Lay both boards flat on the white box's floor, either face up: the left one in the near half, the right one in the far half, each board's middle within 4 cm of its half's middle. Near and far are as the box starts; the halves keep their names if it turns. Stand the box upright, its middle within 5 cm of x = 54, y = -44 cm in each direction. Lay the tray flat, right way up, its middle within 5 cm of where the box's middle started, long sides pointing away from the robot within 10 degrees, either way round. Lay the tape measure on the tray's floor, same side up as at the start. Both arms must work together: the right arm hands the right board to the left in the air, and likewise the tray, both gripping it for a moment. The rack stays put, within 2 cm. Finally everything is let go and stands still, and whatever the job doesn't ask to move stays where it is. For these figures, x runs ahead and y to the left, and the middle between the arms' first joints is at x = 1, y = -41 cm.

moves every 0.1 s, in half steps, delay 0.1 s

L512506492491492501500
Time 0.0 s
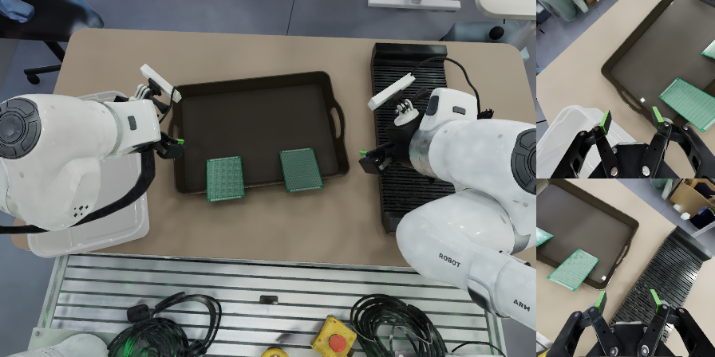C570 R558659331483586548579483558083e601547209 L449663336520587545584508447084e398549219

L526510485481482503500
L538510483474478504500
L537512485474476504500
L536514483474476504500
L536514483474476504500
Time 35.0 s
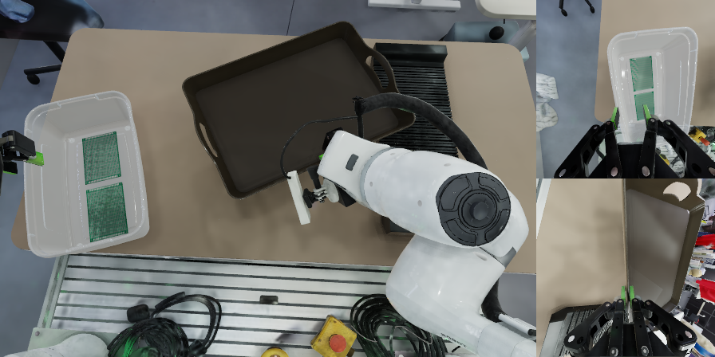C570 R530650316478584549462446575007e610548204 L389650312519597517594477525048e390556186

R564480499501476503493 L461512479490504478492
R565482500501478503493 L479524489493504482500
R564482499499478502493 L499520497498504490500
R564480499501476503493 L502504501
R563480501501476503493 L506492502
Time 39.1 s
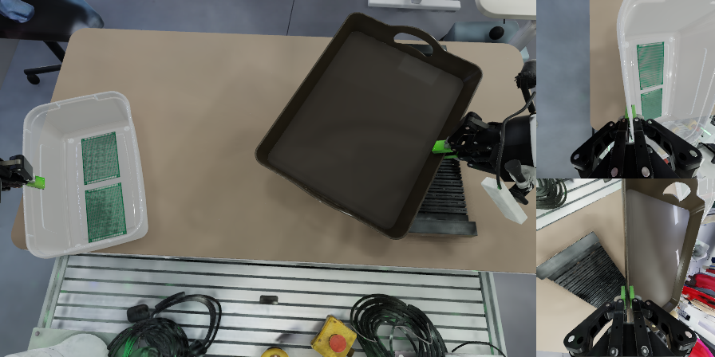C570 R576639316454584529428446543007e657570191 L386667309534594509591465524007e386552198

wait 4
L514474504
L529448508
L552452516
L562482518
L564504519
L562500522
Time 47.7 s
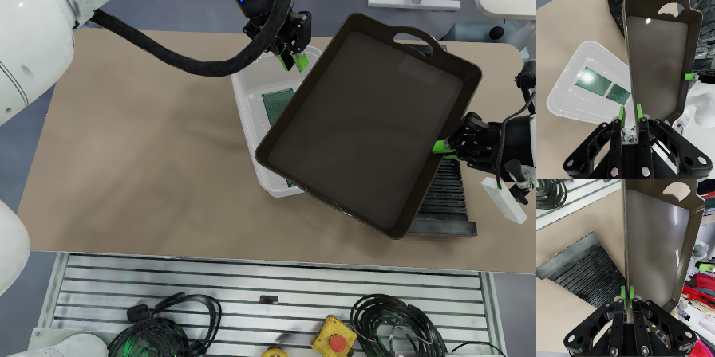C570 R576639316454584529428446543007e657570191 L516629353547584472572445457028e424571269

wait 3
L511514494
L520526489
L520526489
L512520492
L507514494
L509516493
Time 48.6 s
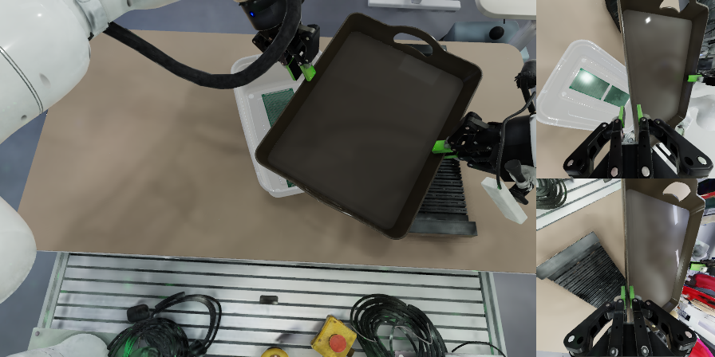C570 R576639316454584529428446543007e657570191 L520634351547584472572445457028e425572269

L509510495
L506510496
L506510496
L509514495
L509512495
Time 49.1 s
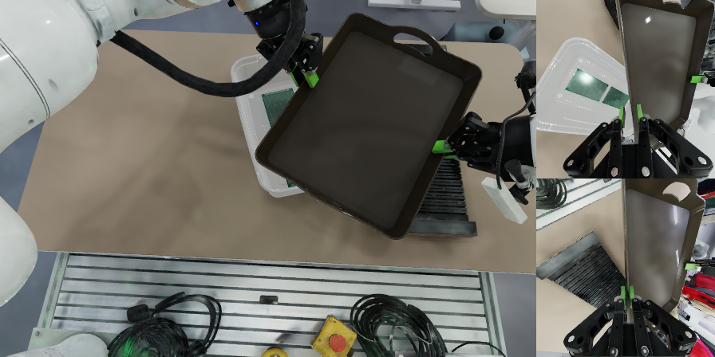C570 R576639316454584529428446543007e657570191 L522638350547584472572445457028e426572268

L503508497
hold
L500500500500500500472
L500498500500500500472
L500498500500500500476
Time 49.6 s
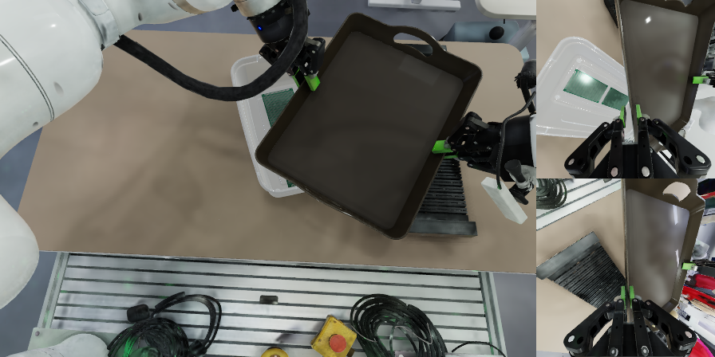C570 R576639316454584529428446543007e657570191 L522639349547584472572445457020e426572268

L498500499500500500485
L498500499500500500493
L498500499500500500493
L498500499500500500493
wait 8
R502500501500500500527
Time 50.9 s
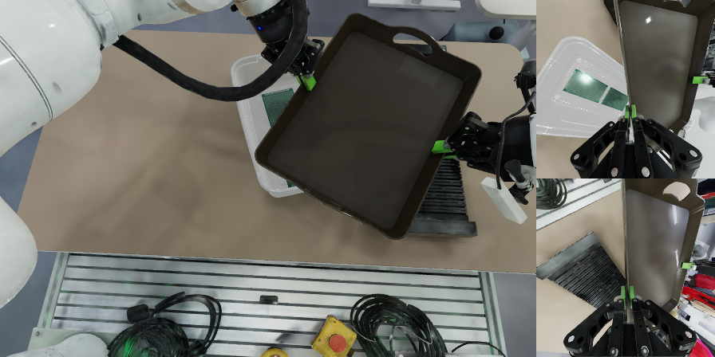C570 R576639316454584529428446543007e657570191 L522639349547584472572445457007e426572268

R502500501500500500527
R500500500500500500526
R498506495498498499517 L506492501
R497504497500498500508 L506494501
hold
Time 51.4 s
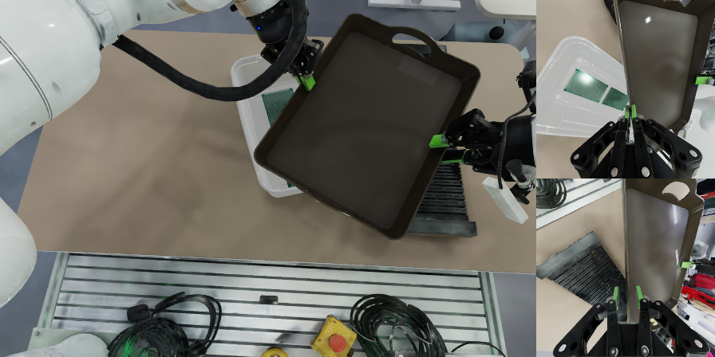C570 R576639316454584529428446543034e657570191 L522639349547584472572445457007e426572268

hold
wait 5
R511480494
R523460488
R535444480
R534444476
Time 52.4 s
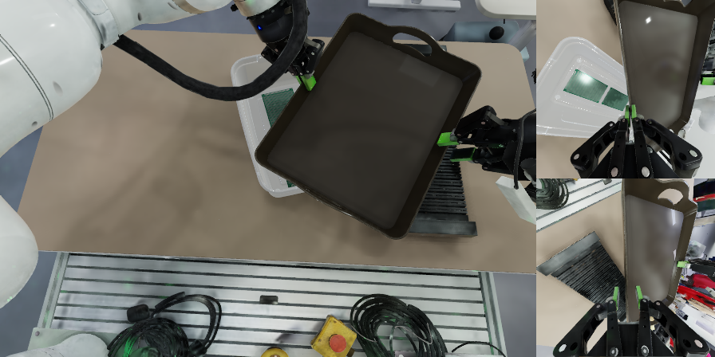C570 R579633315453583529428445542034e658572188 L522639349547584472572445457007e425571268

R526452481498500499540 L471500492500498500493
R524458484498500499540 L441502486500494500493
R515472489498500499540 L442500484
R508488492498500499538 L446500484501494498493
R502500496500500500529 L449504482500492500493
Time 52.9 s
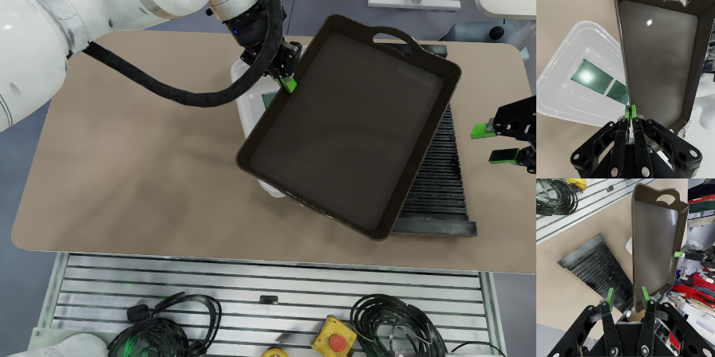C570 R585623311453584529428445543059e660577181 L512639347548584473573445460007e420565262

R500502500500500500520 L432504482502492501493
R500500500500502500511 L429500478503494499493
L435502479501494498493
L436506481500494500493
L434502481500492500493
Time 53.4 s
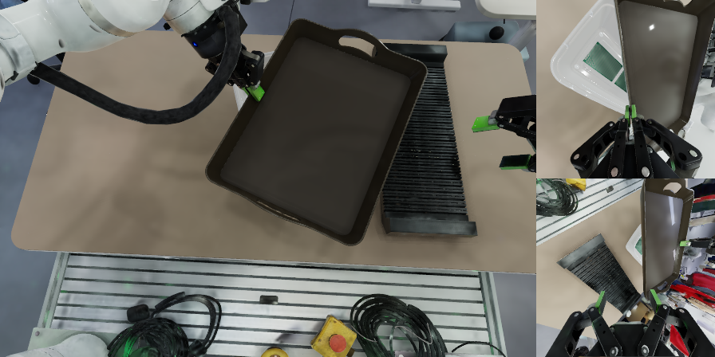C570 R585623311453584529428445543084e660577181 L496639343550584476576445465007e413558253

L433500478502492501493
L433504478503494499493
L434504481500494500493
L434504481500492500493
L435502479502494501493
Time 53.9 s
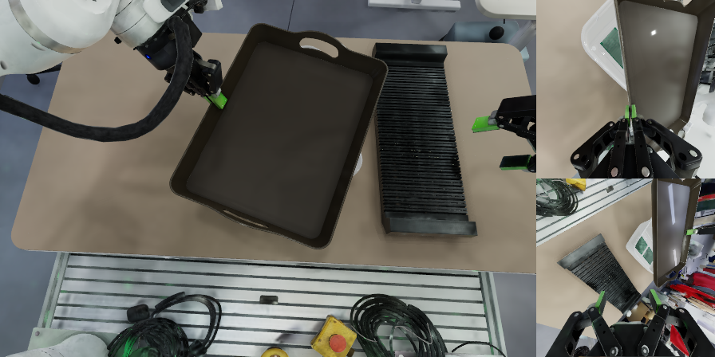C570 R585623311454584529428445543084e659577181 L479639339551584480578445471007e406553243

L433502478503494499493
L432504480500494500493
L434506481500494500493
L435502479502494501493
L433502478502492501493
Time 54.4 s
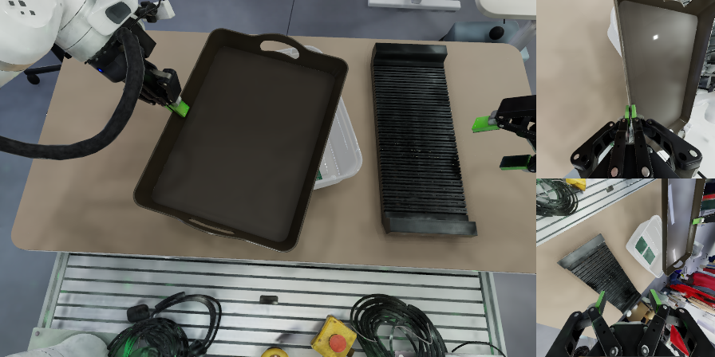C570 R585623311454584529428445544084e659577181 L462640335553583483580445476007e401550234

L432504480502492501493
L432504480500494500493
L433504478499494502493
L433502478499496502493
L433502478502494501493
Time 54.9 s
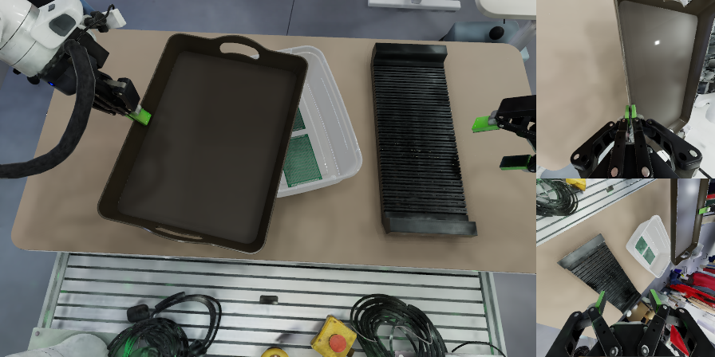C570 R585623311454584529428445544084e659577181 L444640331554583487581445482007e397549225

L433504478502494501493
L433504478501494503493
L435504479499494502493
L435502479500494500493
L433504478500494500493
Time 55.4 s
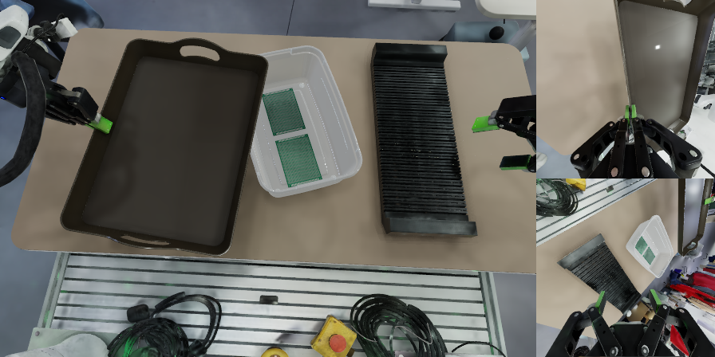C570 R585623311454584529428445544084e659577181 L427640327554584491583445487007e393549218

L434504476499494502493
L435506479499494502493
L435508479502496501493
L436516481502496501493
L437524484499496502493
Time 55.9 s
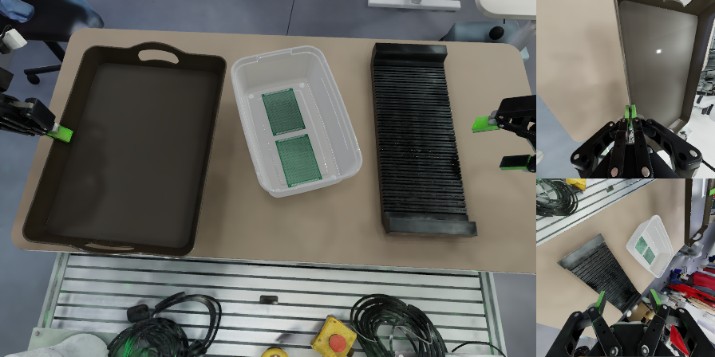C570 R585623311454584529428445544084e659577181 L409642322555584495583445492007e391549214

L440528487499496502493
L442536493
L447544497
L451548498500500500493
L456552501
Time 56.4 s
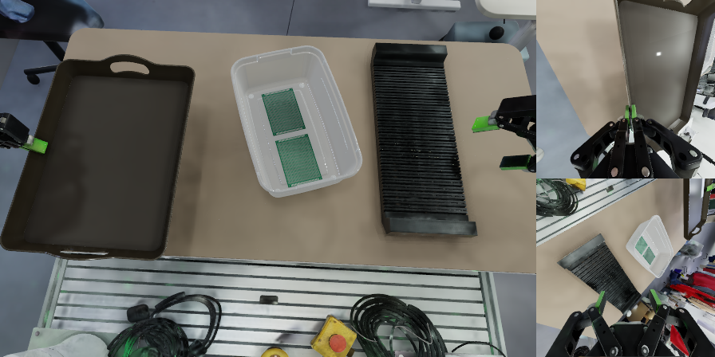C570 R585623311454584529428445544084e659577181 L394650321554584497584445495007e390549217

L460552502
L462556503
L463558506
L463556506
L465554505
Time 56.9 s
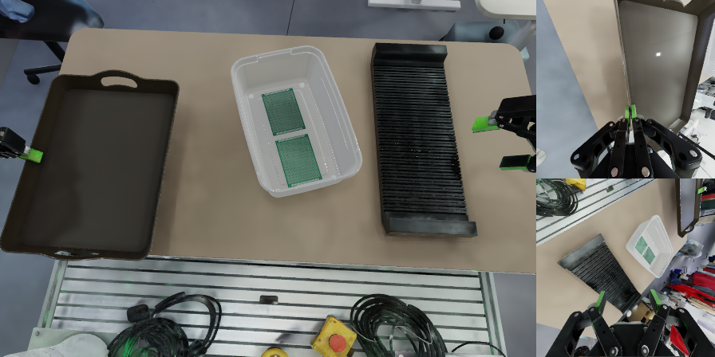C570 R585623311454584529428445544084e659577181 L384665322555584497584445495007e389550228

L480530502
L492524499
L496528498
L493538497
L494532498
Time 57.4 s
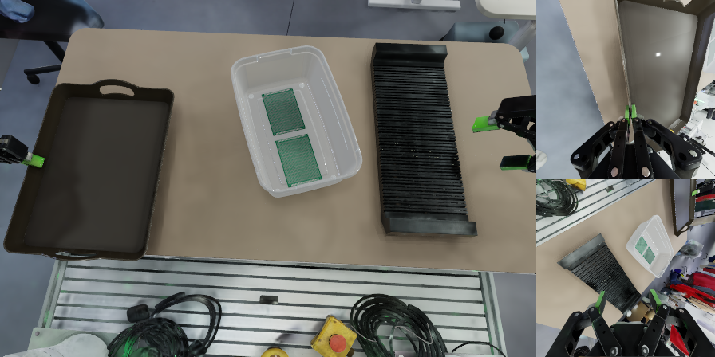C570 R585623311454584529428445544084e659577181 L379674323555584497584445495007e389551236

L496518498
L497516497
L497512497
L500510496
L502510496
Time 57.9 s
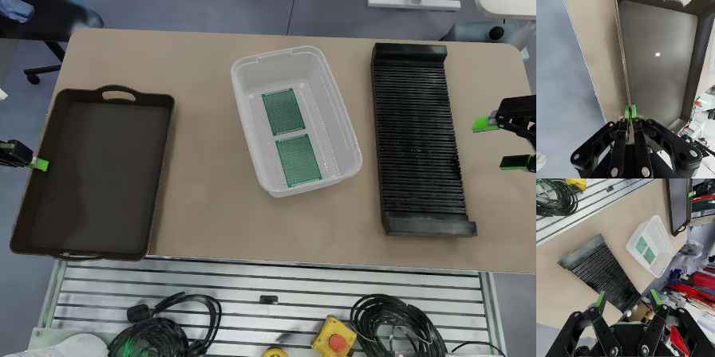C570 R585623311454584529428445544084e659577181 L378679323554584497584445495007e388552241

L502512496
L502514496
L502512496
L502508494
L502504494
